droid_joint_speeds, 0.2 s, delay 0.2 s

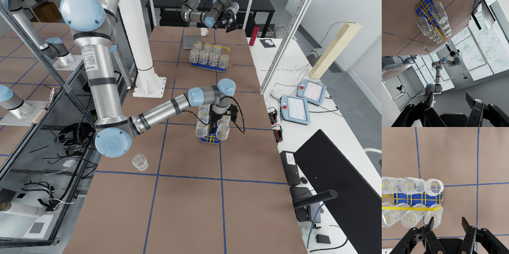R joints 75 -81 108 -108 135 21, 505 -588 243, -8 1 -100, -8 -100 -1, 80. L joints -61 -137 -90 -40 -223 -38, 556 33 518, -35 -94 0, 81 -31 49, 88. Camera 403 -1122 1004, -2 57 -82, 100 5 1

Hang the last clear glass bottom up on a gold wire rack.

[-0.14, -0.55, 0.01, 0.44, 0.06, -0.02, 0.10, 0.00, 0.00, 0.00, 0.00, 0.00, 0.00, 0.00]
